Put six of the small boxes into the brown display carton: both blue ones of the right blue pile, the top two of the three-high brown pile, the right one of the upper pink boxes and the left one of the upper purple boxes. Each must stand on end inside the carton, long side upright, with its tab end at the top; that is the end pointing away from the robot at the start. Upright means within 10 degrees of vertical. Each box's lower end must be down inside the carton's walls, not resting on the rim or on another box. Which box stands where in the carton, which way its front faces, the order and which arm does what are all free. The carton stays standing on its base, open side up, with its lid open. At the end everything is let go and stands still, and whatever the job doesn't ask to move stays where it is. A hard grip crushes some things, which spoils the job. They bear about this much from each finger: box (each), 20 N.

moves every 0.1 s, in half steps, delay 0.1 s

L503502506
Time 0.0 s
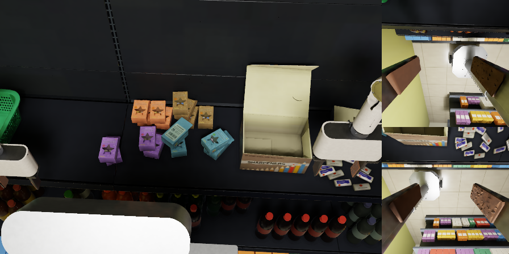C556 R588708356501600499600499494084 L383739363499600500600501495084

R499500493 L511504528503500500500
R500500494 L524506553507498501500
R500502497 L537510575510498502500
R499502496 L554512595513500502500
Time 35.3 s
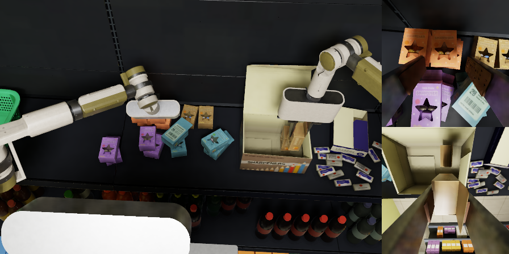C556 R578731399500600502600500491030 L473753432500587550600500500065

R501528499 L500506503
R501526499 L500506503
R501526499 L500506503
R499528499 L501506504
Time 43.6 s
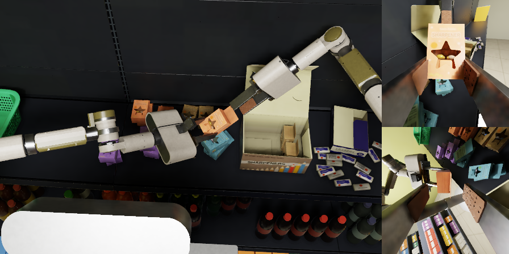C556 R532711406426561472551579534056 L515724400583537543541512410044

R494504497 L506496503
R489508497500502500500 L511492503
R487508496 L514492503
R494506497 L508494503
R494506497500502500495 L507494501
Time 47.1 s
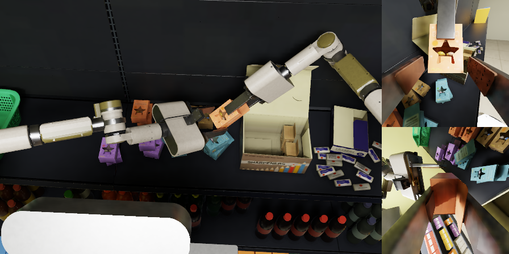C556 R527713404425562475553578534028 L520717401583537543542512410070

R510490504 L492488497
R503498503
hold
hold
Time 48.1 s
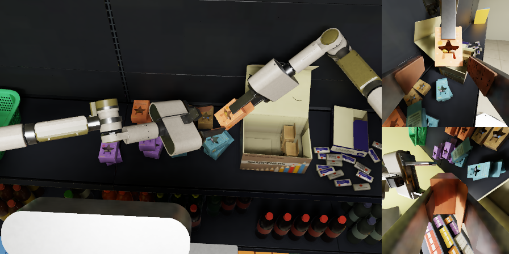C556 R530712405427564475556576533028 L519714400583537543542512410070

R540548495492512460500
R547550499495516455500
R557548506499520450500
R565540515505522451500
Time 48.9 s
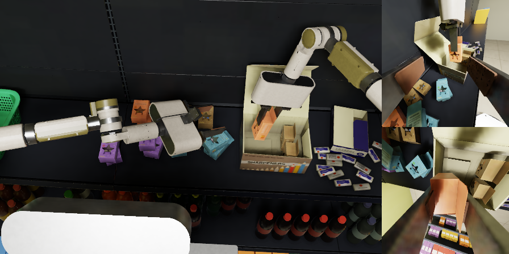C556 R556731409482598491598519503028 L519714400583537543542512410070

R551498532516520473500
R537494526513514482500
R520494514507508490500
R506496506
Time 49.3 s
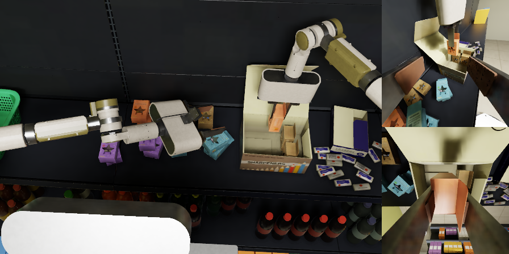C556 R565731415499600503600501491028 L519714400583537543542512410070

hold
hold
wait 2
L494506500497498500500
L477520505491492503500
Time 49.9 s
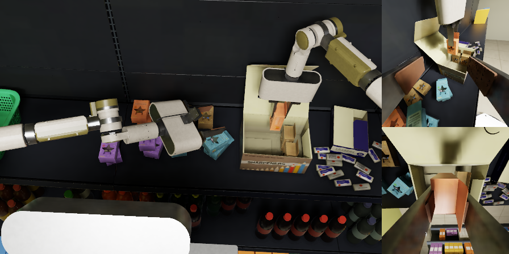C556 R566730416500600503600500490028 L519714400583537543542512410070

L456536512483482508500
L433550515474474511500
L415560513470468512500
L395568510467462515500
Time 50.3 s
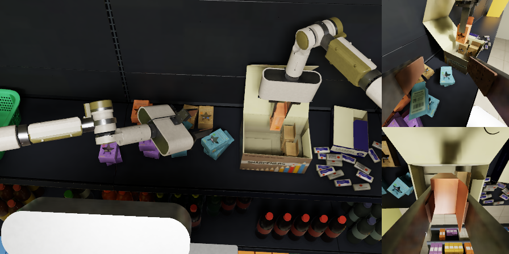C556 R566730416500600503600500490028 L506723404572549549556501417070

L381568505467458515500
L367568499467452515500
L359562490469450517500
L356552482472450517500
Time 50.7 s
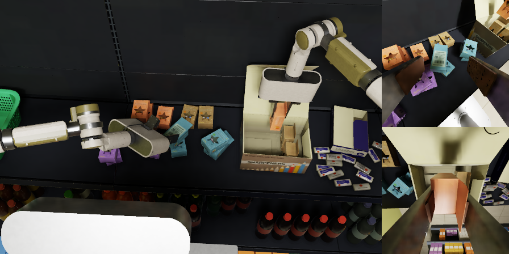C556 R566730416500600503600500490028 L478739404546570555582491443070

L360544475477450517500
L369534472481454515500
L383522469484460513500
L403514472489466511500
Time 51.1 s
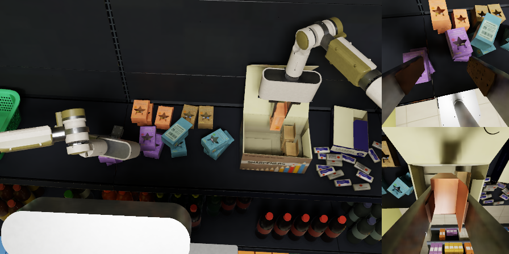C556 R566730416500600503600500490028 L451747399519583553597495475070

L428508478494474508500
L459504487497486506500
L487502496
hold
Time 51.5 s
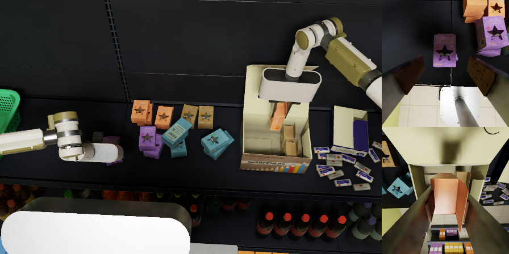C556 R566730416500600503600500490028 L435749394502586550600501495070

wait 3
R500512500 L497510500
R499524501 L494520503
R499528499 L496524507
R499528499 L498522510
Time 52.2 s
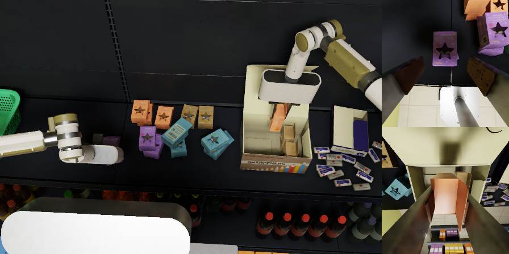C556 R566733416500600504599500490028 L434752394502587550600500495070

R499528499 L500522511
R500528497 L500522511
R501528499 L500520511500500500495
R500528500 L501520513500500500495
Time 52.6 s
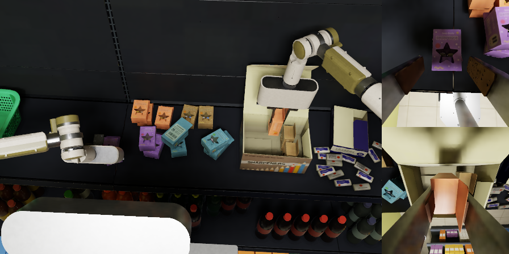C556 R566739416500600504599500490028 L434757397502587550600500495069

R499528499 L501522513500500500495
R499528499 L501522510500500500495
R500528500 L500512506500500500495
R499528499 L500504500500500500495
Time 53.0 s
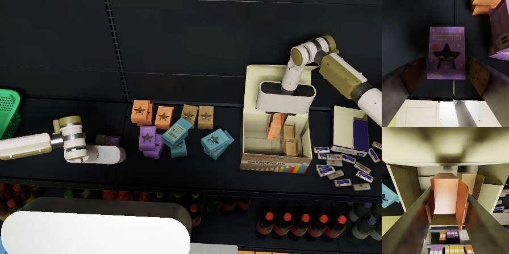C556 R566745416500600504599500490028 L434761399502586550600500495062

R500528497 L500500500500500500495
R500528497 L500500500500500500495
R500528500 L500500500500500500495
R500528500 L500500500500502500495
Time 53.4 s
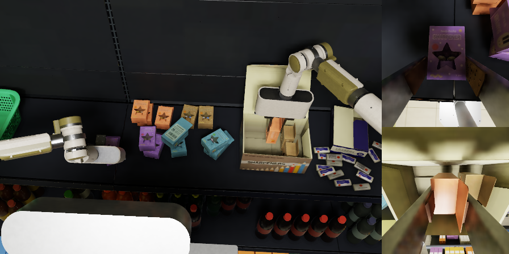C556 R566750416500600504599500490028 L434761399502586550600500495056

R500528497 L500500500500500500495
R499528499 L500500500500500500495
R499520499 L501500501500500500495
R499514499 L500500500500500500495
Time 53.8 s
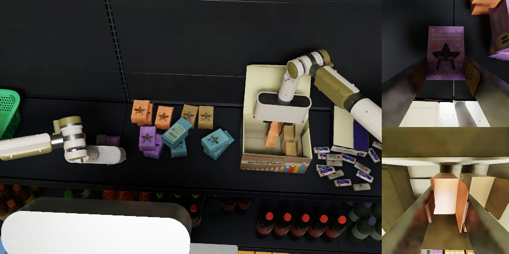C556 R566756416500600504599500490028 L434761400503586550600500495048

R500512500 L500500500500500500495
R500510500 L500500500500500500495
R500506500499498499516 L500488500500500500495
R500502500499498499516 L500476500
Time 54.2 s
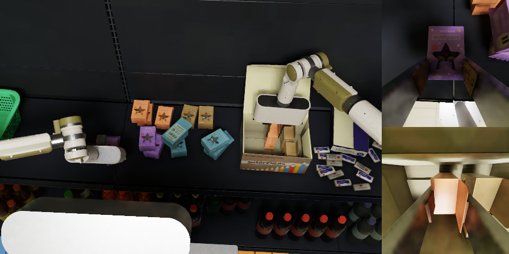C556 R566758416500600504599500490034 L434761399503587550600500495044

R499488499 L504472501
R499478499 L504474501500500500508
R501474501 L506474500501506499500
R501474501 L508472500503512497500
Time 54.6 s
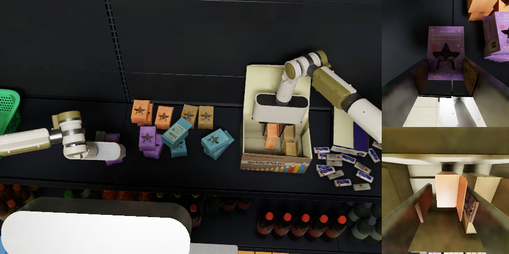C556 R566756416501600503600500491044 L435756399503587550600500494044

R500474503 L507474501504512496500
R500474500 L508474503504512496500
R500474500500502500512 L510476502503512497500
R501474501500500500512 L511476500504510496500
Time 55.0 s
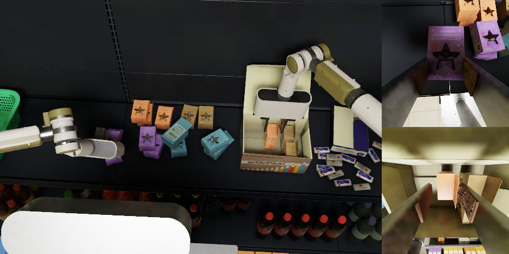C556 R566750416501600503600499491049 L437750400510585552599497485044

R501472501 L514476500504510496500
R500472500 L514478500504512496500
R499486501 L507488501503508497500
hold
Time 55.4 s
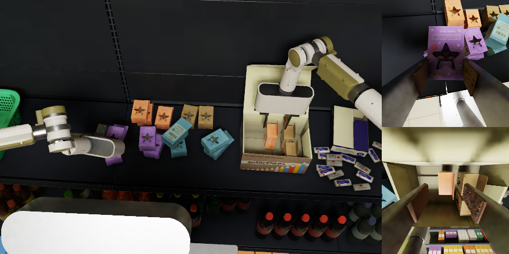C556 R566745416501600503600500491056 L440746400517583553597495477044

hold
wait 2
R497500497499500501500
R487498487494496508500
R472494477489488517500
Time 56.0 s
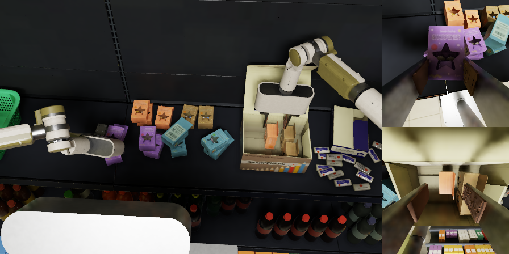C556 R565745415499600502600501492056 L440745400517583553597495476044

R461488471483484522500
R449480468480480531500
R438470468483476539500
R434458473487476544500
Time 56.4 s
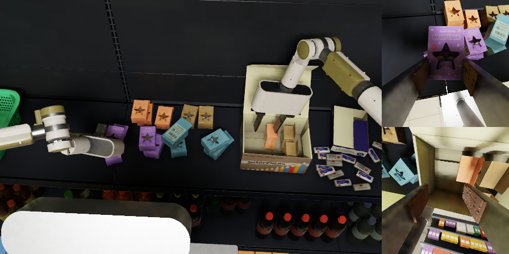C556 R555741409479597488597522505056 L440745400517583553597495476044

R434444478491476548500
R436434487494476551500
R443428497500478551500
R450424504505482548500
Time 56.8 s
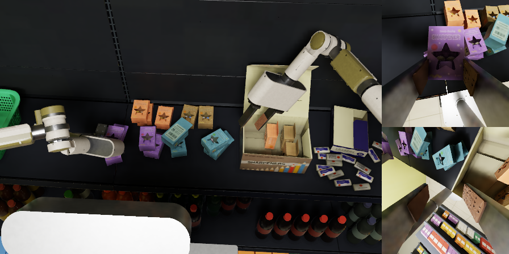C556 R541728405448582475580557521056 L440745400517583553597495476044

R462428507507486544500
R472438508508490537500
R483452508508494528500
R491472506506496517500
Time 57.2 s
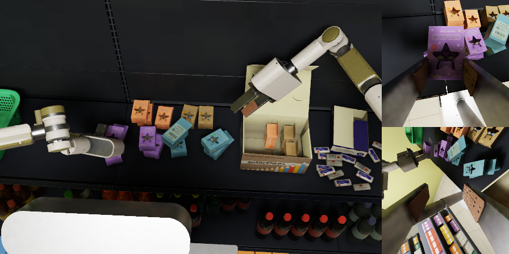C556 R533713406428564473556576532056 L440745400517583553597495476044

R497492503
hold
hold
hold
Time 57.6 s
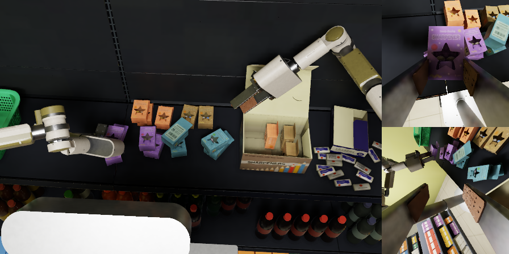C556 R532710407425561474552578534056 L440745400517583553597495476044

hold
L511498503503502500500
L542496512507512496500
L582492521511526492500
L610486526517536489500
L633478524523544486500
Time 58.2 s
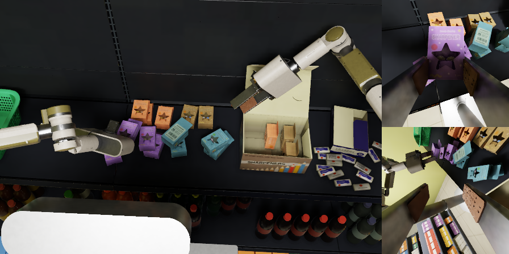C556 R532711407425561474552578534056 L450744403526579555594493466044

L647470515527548485500
L654464506531548483500
L651458494534548483500
L640454483535546485500
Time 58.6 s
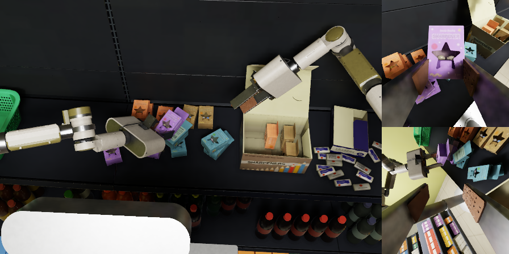C556 R532711407425561474552578534056 L486735406559559555570496429044

L622456476533540485500
L601462471527534488500
L574470475520524492500
L541484485511514494500
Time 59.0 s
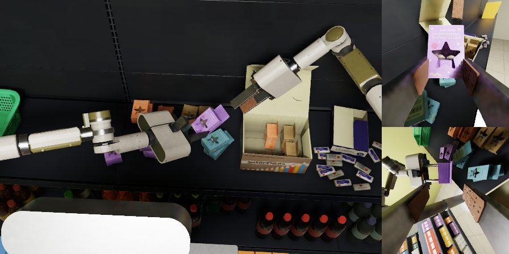C556 R532711407425561474552578534056 L511726401579540546547508412044

L514494494504506499500
L501500499
hold
hold
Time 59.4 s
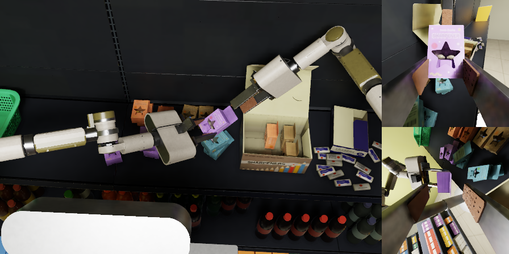C556 R532711407425561474552578534056 L514724400582537544543511410044

hold
R493504496 L506496503
R489508494 L511492506
R489508494 L513490504
R493506499 L507494501
R493506499499500499495 L507496501
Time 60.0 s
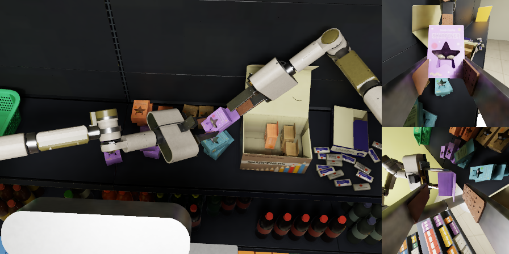C556 R530712405425561473551579535056 L516723400582537544543510410044

R492506497500500500495 L510494504
R492506497500500500495 L511492503
R493506496500500500495 L510494502
R494504497500500500495 L507496501
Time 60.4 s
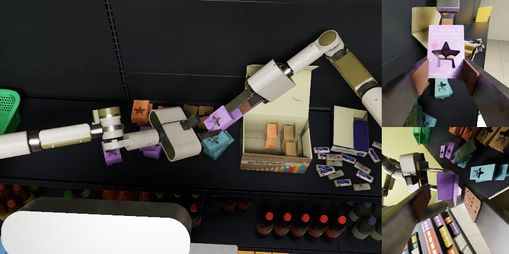C556 R528713405425561473551579535050 L518722401582537544543511410044

R494504497500500500495 L507494501
R493504499500500500495 L506494503
R494506497499500499495 L504496501
R494504497500500500495 L504498501
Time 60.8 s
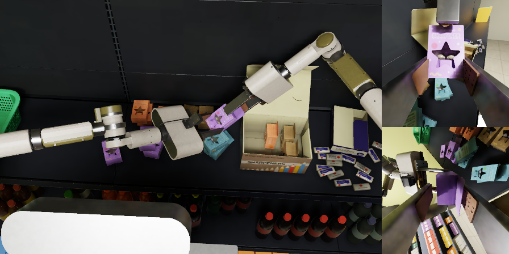C556 R527714404425561473551579535043 L519721402582537544543511410044

R496502499500500500495 L504498501
R496502499500500500495 L504496501
R497502500500502500495 L504496501
R497504500500502500495 L504496501
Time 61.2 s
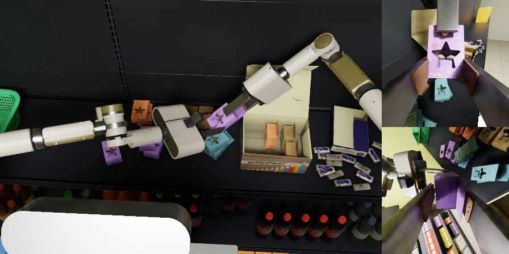C556 R526714404425561473551578535038 L520721402582537544543510410044

R496504499500500500495 L504498501
R499502499500500500495
R500494500500500500495 L501492499
R500486500500500500495 L501486499
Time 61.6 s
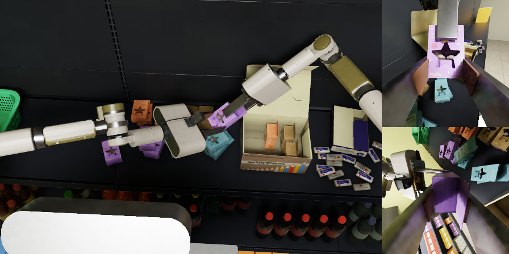C556 R526715404425561474552578535031 L521720402582537544543511410044

R500492500500500500495 L500492500
R500498500500500500495
hold
hold
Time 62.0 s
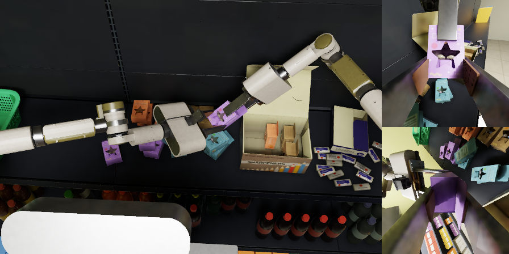C556 R526714404425561474552578535028 L521719402582537544543511410044

R500500500499500499508 L500500500500500500530
L500500500500500500530
L500500500500500500509
hold
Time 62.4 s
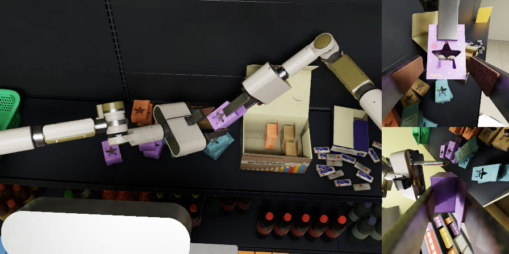C556 R526714404425561473552578534028 L521719402582537544543511410074

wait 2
R508492503 L494490497
R517486506 L487482493
R520484509 L486480491
R520484509 L486478491
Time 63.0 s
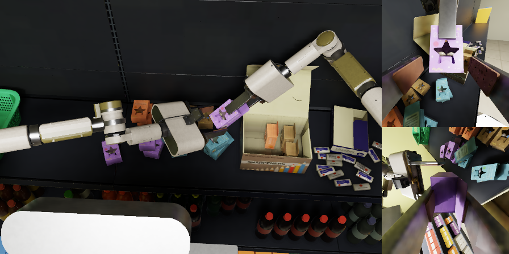C556 R528712405426561473552578534028 L519716401582537544543511410074

R511490506 L493488496
hold
hold
hold
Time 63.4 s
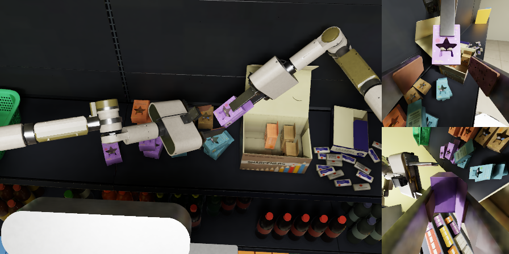C556 R530711406426561473552578534028 L518714400582537544543511410074

R500504497
R504512490496502493500
R513522485493504482500
R521530479492504474500
R527534473492506469500
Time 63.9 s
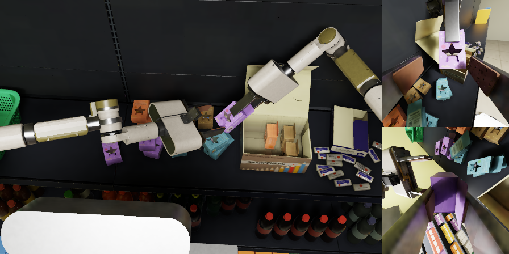C556 R531714403431567471560574530028 L518714400582537544543511410074

R533538473493510462500
R543540475495512458500
R550540479498514458500
R552536485502518456500
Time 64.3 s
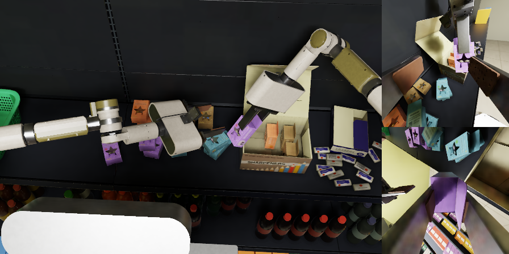C556 R540723397452583472582554520028 L518714400582537544543511410074

R555532491506520458500
R558524496512520461500
R558516505514522463500
R554510509517520466500
